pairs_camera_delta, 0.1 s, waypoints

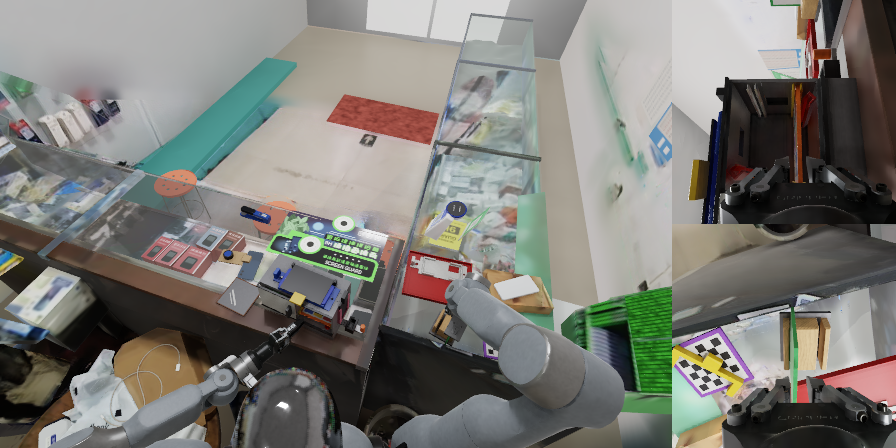R 373 287 1082, 22 38 90, -82 -43 38, 18. L -112 322 1162, 74 -50 45, 0 67 74, 19. Camera 1154, 1 -67 -74

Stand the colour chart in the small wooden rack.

R: position x=+0 y=+0 z=+0 rotation rx=+0.0 ry=+0.1 rz=-0.2 grip=+1 | L: position x=+4 y=-4 z=+7 rotation rx=+0.0 ry=-0.2 rz=+0.2 grip=-1
